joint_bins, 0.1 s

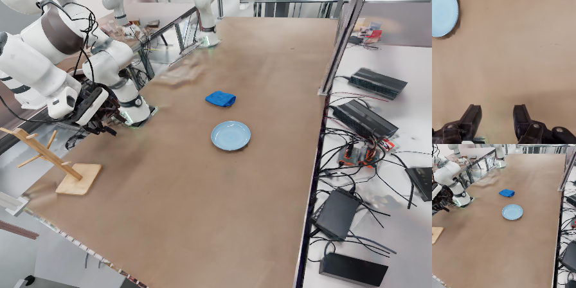R joints -7 -24 -45 -137 -1 110 -36, 286 274 266, -29 11 -95, 94 -15 -31, 40. Camera 588 880 734, -55 -35 -76, -41 91 -11

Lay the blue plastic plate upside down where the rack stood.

130 130 128 127 132 130 131 166
